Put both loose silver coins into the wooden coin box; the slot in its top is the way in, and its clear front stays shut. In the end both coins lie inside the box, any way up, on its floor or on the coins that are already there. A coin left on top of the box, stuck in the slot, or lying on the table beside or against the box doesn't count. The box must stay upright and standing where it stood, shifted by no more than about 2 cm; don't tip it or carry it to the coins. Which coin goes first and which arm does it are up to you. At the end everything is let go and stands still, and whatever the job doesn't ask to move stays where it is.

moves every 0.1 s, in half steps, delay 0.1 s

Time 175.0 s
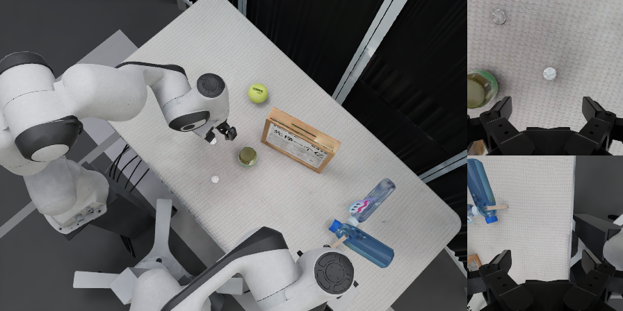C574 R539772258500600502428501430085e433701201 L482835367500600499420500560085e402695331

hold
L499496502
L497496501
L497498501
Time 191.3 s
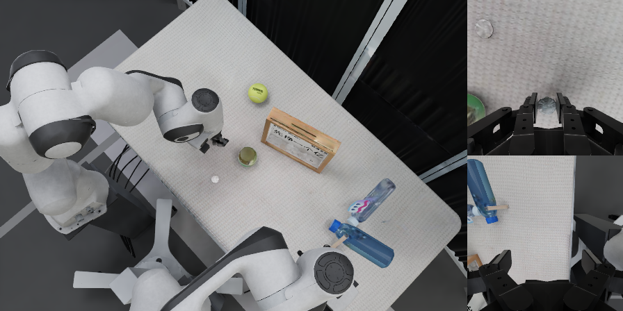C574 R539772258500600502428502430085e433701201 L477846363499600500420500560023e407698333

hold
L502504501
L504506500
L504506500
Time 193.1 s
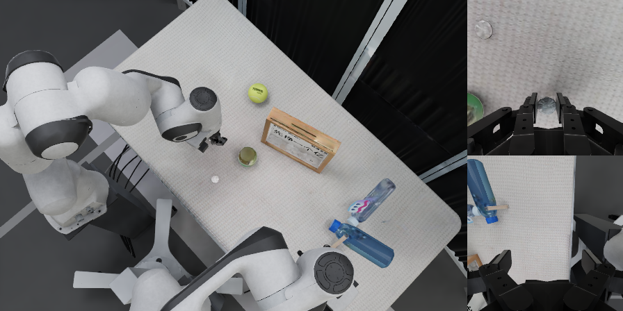C574 R539772258500600502428502430085e433701201 L476845363499600500420500559023e406697333

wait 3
L503478499504516500490
L508456498509532501490
L511436497515546502490
L511420497519552504490
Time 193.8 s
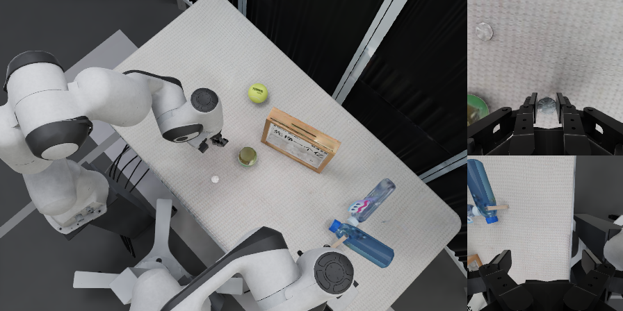C574 R539772258500600502428502430085e433701201 L478844362500600501425499566023e406697332

L507412495520554505490
L505410496521554508490
L503414495523552509490
L504418493524552510490
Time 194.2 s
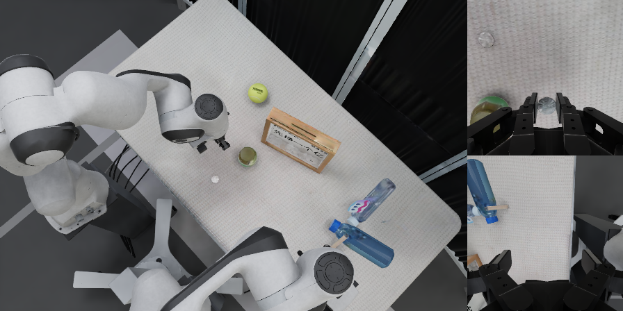C574 R539772258500600502428502430085e433701201 L483835361501600509445493583023e401695329

L507424492525552512490
L510428492527552513490
L513430494527552513490
L515432495529550514490
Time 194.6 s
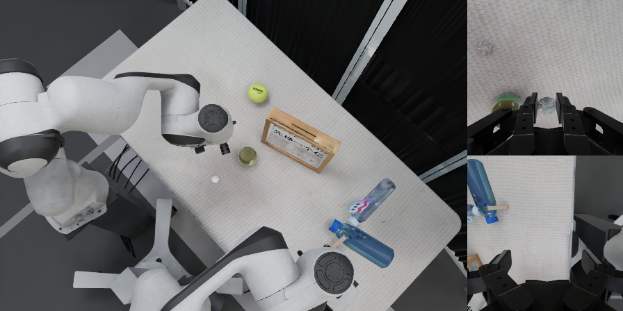C574 R539772258500600502428502430085e433701201 L487826359502598519469482594023e396693325

L515434497530550515490
L515436497530550515490
L517436498533548515490
L519438499533548515490
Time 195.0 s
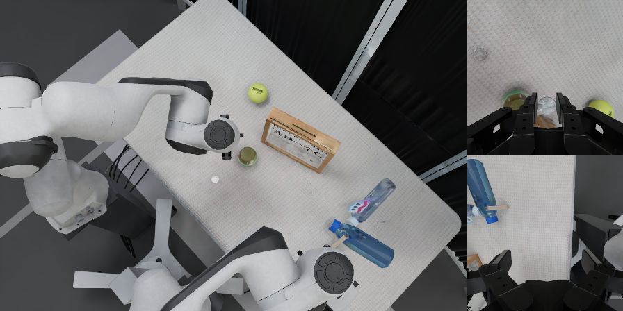C574 R539772258500600502428502430085e433701201 L492820356503595530496470595023e395692323

L521438500535546516490
L523438500537546517490
L525438501537544517490
L529440503538544518490
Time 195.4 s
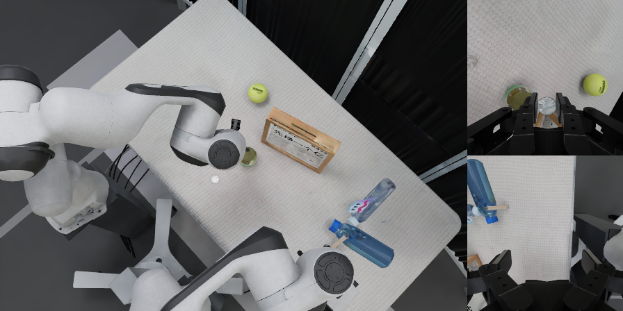C574 R539772258500600502428502430085e433701201 L497814353506591541521459588023e395692322

L531444502538544518490
L535448504540542519490
L539452504540542519490
L544456505542540520490
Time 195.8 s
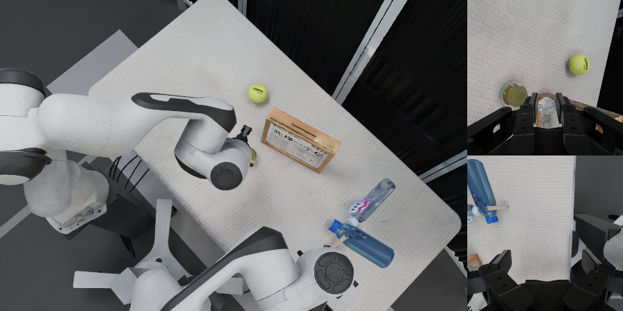C574 R539772258500600502428502430085e433701201 L502807351510584553544448573023e395692320

L546460504543538518490
L551462504543538518490
L553464505544536519490
L554464506544536519490
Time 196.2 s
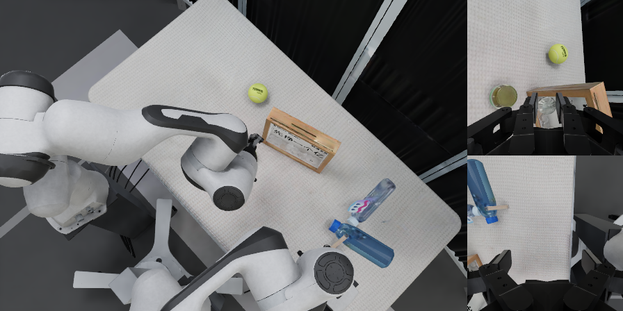C574 R539772258500600502428502430085e433701201 L509803348516575564563442552023e398693319

L556464507546534520490
L556462507547534518490
L558462508547532518490
L559462507548530517490
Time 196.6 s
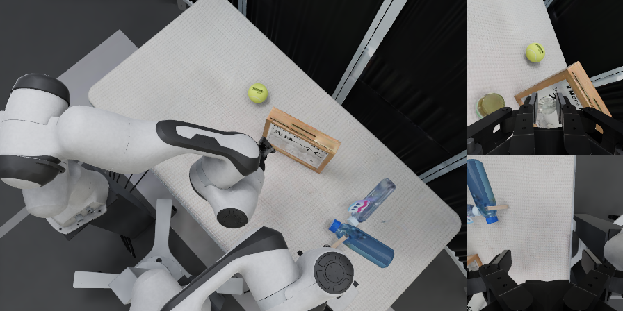C574 R539772258500600502428502430085e433701201 L516801347522564574577442527023e404695319

L560462508550530518490
L562464509551528516490
L561466510551528516490
L563466511551526516490
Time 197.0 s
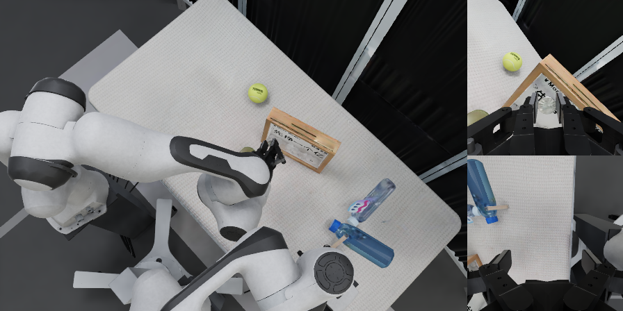C574 R539772258500600502428502430085e433701201 L523799346529550582586448501023e410698318

L562466513554524515490
L564464514554524515490
L563466516554522515490
L563468519555522513490
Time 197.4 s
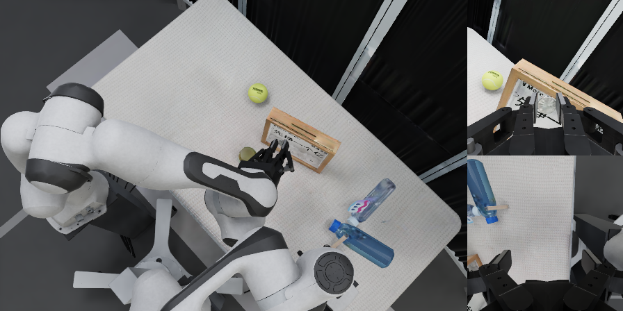C574 R539772258500600502428502430085e433701201 L531798346537534587589461478023e417702317

L547468518542514508490
L544470519538512506490
L542466520536512505490
L542462520537512503490
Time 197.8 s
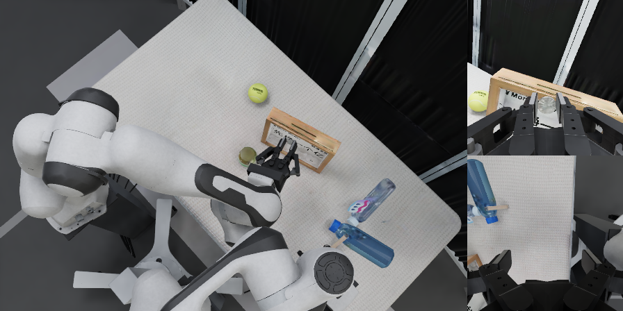C574 R539772258500600502428502430085e433701201 L536798347542522588590474464023e424705317

L534462517531508499490
L530464515526506499490
L529464514526506499490
L530464515528508500490
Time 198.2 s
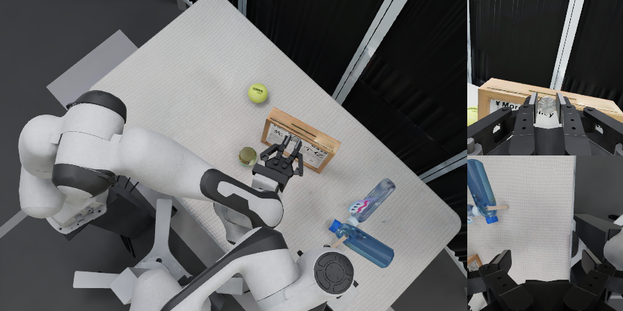C574 R539772258500600502428502430085e433701201 L539798349545514588589483457023e427708317

L532464516529508498490
L530466515529508498490
L525466512523506497490
L520466509517504494490e504506489
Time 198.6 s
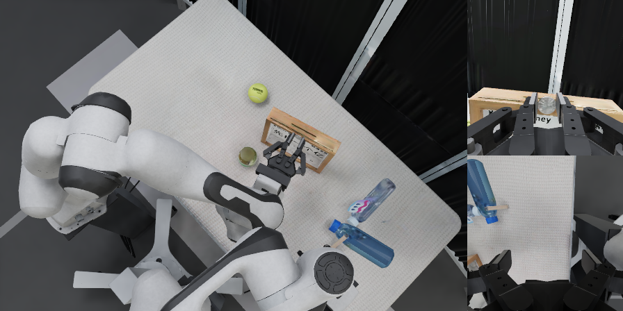C574 R539772258500600502428502430085e433701201 L542798350548507588588491453023e429710316

L518462506513502494490
L517460503511504493490
L516462505510502492490
L515462506509502493490
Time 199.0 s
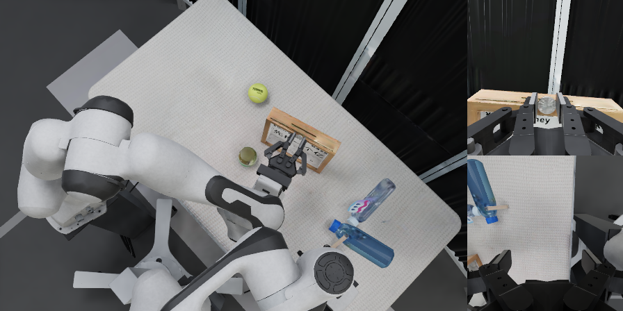C574 R539772258500600502428502430085e433701201 L543798350548505588588492452023e430710315

L510468506509502493490
L506478506505502496490
L501488503
L497496501
